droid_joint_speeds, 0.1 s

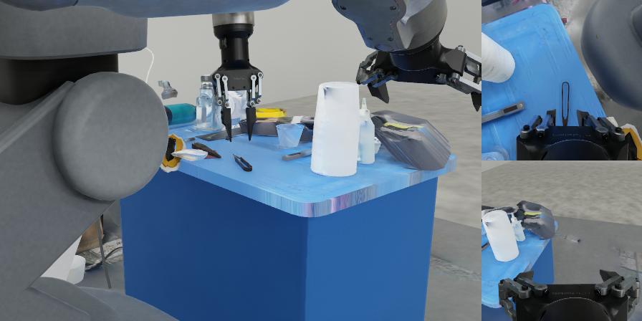R joints -112 77 73 135 20 -32 -37, 299 -345 165, 79 18 -58, 23 -97 0, 103. L joints -7 -54 58 -100 2 31 72, 374 40 53, -11 -18 -98, -85 52 0, 34. Camera -372 -649 295, 71 65 -27, 68 -74 0

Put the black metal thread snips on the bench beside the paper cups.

[0.00, 0.00, 0.00, 0.00, 0.00, 0.00, 0.00, 0.00, 0.07, -0.05, 0.05, 0.07, 0.04, -0.01, -0.12, 0.66]
